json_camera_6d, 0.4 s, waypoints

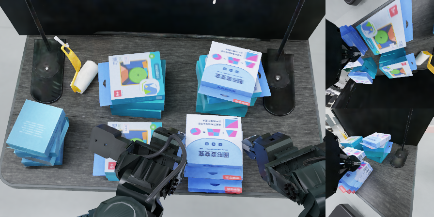R 178 73 836, -30 -19 93, 27 92 28, 0. L 33 63 838, 30 -20 93, 27 -92 -28, 0. Camera 907, 0 -42 -91
{"right": {"position": [0.178, 0.073, 0.836], "rotation": [0.914, -0.334, 0.230, 0.267, 0.923, 0.278], "gripper": 0.000}, "left": {"position": [0.033, 0.063, 0.838], "rotation": [-0.913, -0.340, 0.226, 0.272, -0.920, -0.283], "gripper": 0.000}}

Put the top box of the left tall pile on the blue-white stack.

{"right": {"position": [0.187, 0.091, 0.860], "rotation": [0.912, -0.336, 0.234, 0.269, 0.923, 0.276], "gripper": 0.000}, "left": {"position": [0.047, 0.085, 0.862], "rotation": [-0.908, -0.344, 0.237, 0.277, -0.920, -0.277], "gripper": 0.000}}
